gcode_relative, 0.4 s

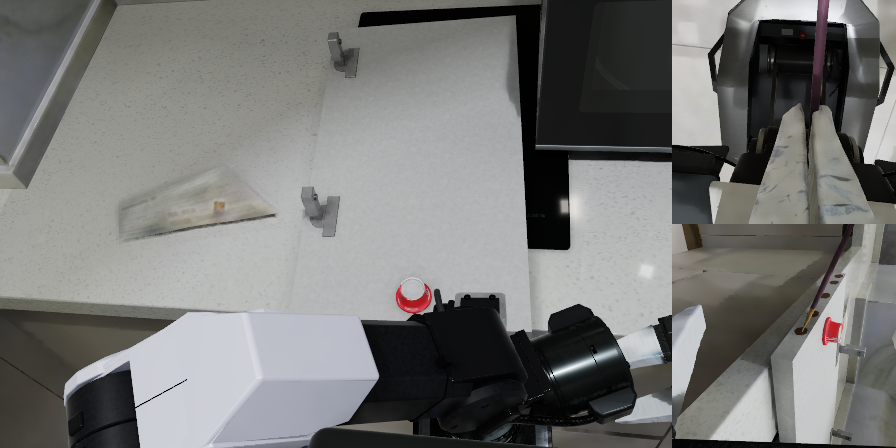R 233 -88 57, -20 92 -35, 9 37 93, 100. L 181 24 66, 19 -1 -98, 3 -100 1, 4. Camera -13 12 696, 54 24 -81, 14 -97 -19

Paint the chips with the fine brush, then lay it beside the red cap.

T1 G91 G1 X0.0 Y0.0 Z0.0 A0.0 B0.0 C0.0 S100.9
T2 G91 G1 X1.2 Y0.1 Z0.0 A0.0 B0.0 C0.0 S0.0
